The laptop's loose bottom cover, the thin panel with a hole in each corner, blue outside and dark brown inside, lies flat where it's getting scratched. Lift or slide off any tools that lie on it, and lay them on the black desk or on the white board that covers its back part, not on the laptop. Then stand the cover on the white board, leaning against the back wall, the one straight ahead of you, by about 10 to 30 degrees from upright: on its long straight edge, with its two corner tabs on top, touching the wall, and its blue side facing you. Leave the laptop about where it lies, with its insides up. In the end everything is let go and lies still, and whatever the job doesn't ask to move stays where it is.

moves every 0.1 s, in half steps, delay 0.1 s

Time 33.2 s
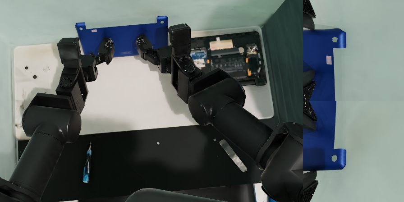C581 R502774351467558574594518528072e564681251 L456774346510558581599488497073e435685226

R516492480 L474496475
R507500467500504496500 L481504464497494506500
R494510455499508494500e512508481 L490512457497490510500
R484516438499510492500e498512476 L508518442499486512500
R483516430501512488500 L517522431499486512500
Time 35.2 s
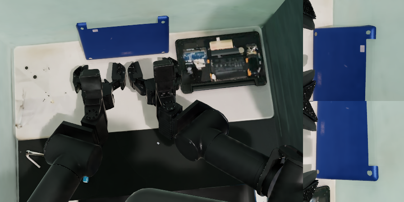C581 R498777331480561577598510518071e567686240 L461777327495559581600498508072e437688212

R504502500 L494500499
L496500500
L496500500
hold
L496500500
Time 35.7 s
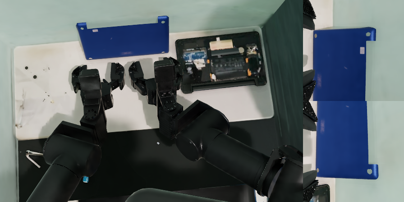C581 R499777331480561577598509518071e567686240 L461777327494559581600498509072e437688212

hold
hold
hold
hold
hold
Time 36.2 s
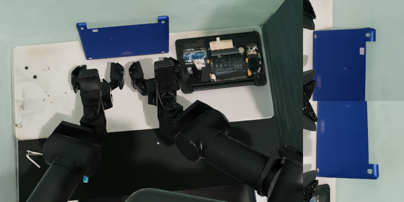C581 R499777331481561577598509517071e567686240 L460777327494559581600498509072e437688212

hold
hold
hold
hold
hold
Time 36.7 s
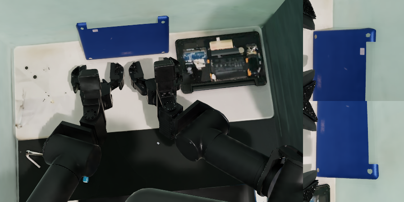C581 R499777331481561577598509517071e567686240 L460777327494559581600498509072e437688212

done
